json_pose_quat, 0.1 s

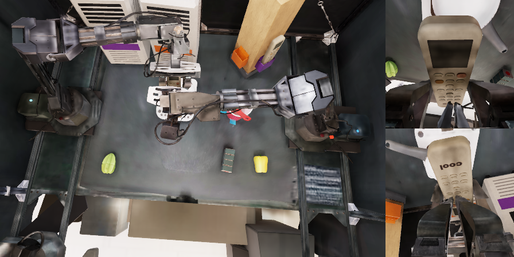R 12 53 222, 45 9 -89, 9 99 14, 0. L 22 61 191, -47 3 -88, 13 -99 -10, 45. Camera -266 -15 873, 26 1 -97, 7 -100 1
{"right": {"position": [0.012, 0.053, 0.222], "rotation": [0.228, 0.060, 0.970, 0.060], "gripper": 0.000}, "left": {"position": [0.022, 0.061, 0.191], "rotation": [0.034, -0.967, -0.074, 0.242], "gripper": 0.045}}

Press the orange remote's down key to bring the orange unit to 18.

{"right": {"position": [0.011, 0.055, 0.216], "rotation": [0.228, 0.059, 0.970, 0.060]}, "left": {"gripper": 0.000}}
